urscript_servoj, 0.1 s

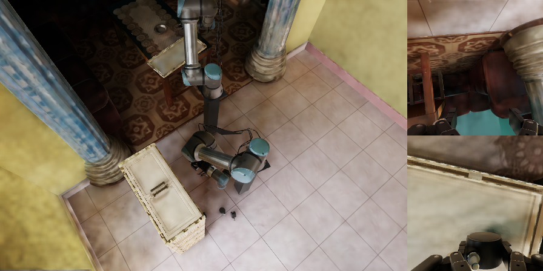R joints -21 -56 111 -145 -90 127, -75 -878 543, 0 -1 -100, -85 -53 0, 51. L joints 31 28 100 -299 -97 11, 297 3 326, 40 -90 -15, 91 38 16, 72. Camera 540 727 2162, -19 -41 -89, -91 42 0
servoj([-0.3653, -0.9719, 1.9294, -2.5336, -1.5707, 2.2176]) # right
rq_move(106) # right
servoj([0.5444, 0.4925, 1.7414, -5.2223, -1.7007, 0.1862]) # left
rq_move(44) # left

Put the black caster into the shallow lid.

servoj([-0.3635, -0.9699, 1.9282, -2.5268, -1.5727, 2.2194]) # right
rq_move(46) # right
rq_move(46) # left
